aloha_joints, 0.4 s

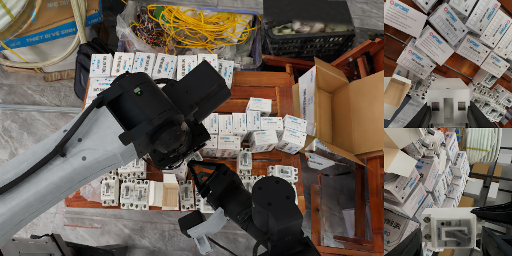R joints 29 47 23 -5 -25 -106, 217 -29 170, 50 76 -42, 18 39 90, 50. L joints -41 95 90 -73 -2 -83, 260 7 189, 17 -11 -98, 65 -74 20, 30. Camera 103 -36 703, 36 6 -93, 17 -99 0
[-0.719, 1.658, 1.570, -1.275, -0.026, -1.442, 0.31, 0.500, 0.814, 0.410, -0.084, -0.437, -1.856, 0.51]

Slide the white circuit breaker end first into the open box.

[-0.719, 1.658, 1.571, -1.275, -0.026, -1.442, 0.16, 0.493, 0.840, 0.410, -0.064, -0.417, -1.860, 0.51]
